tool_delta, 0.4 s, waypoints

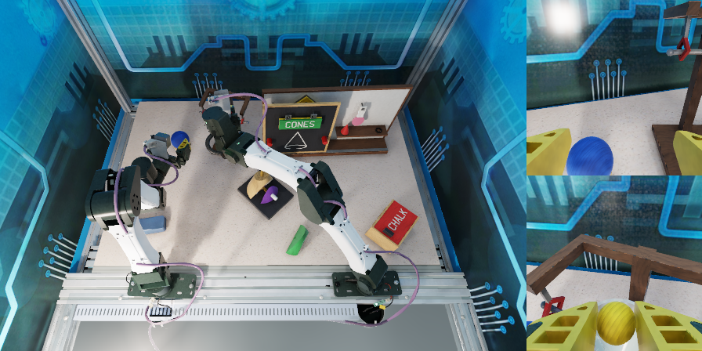R -140 722 660, -15 26 95, 99 -1 16, 25. L -306 804 602, 28 -1 96, 96 1 -28, 72. Camera 961, -1 87 50, 100 1 0

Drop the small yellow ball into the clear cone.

R495501501499499499497 L500500500500500500499
